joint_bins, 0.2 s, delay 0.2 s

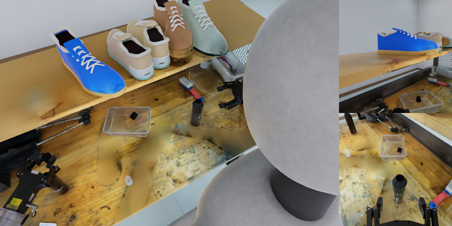R joints -67 74 63 -132 66 25 32, 346 -181 169, 47 73 -49, 84 -54 0, 68. L joints -102 107 128 -95 -83 -25 -53, 389 386 177, 73 -68 -1, -68 -73 1, 24. Camera 15 208 724, 52 -28 -81, -48 -88 0

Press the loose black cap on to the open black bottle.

128 128 128 128 128 128 128 253 129 128 128 128 127 128 127 0
